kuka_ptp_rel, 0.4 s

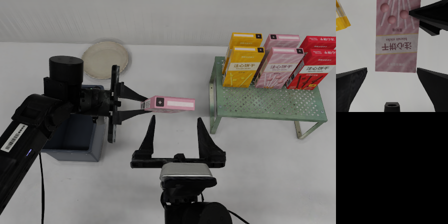R joints 73 83 60 55 66 -16, 267 -12 368, 98 6 17, -10 96 24, 88. L joints -15 89 88 -35 63 -118, 339 54 306, 12 -95 -28, -90 1 -43, 16. Camera 62 -6 784, 48 3 -88, 4 -100 -1

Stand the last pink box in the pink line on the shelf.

R: PTP_REL {A1 -0.86, A2 0.18, A3 0.37, A4 -0.77, A5 -1.07, A6 0.50}
R: GRIP(88.2)
L: PTP_REL {A1 -0.84, A2 -0.85, A3 -2.11, A4 4.51, A5 -0.41, A6 -4.35}
L: GRIP(9.5)
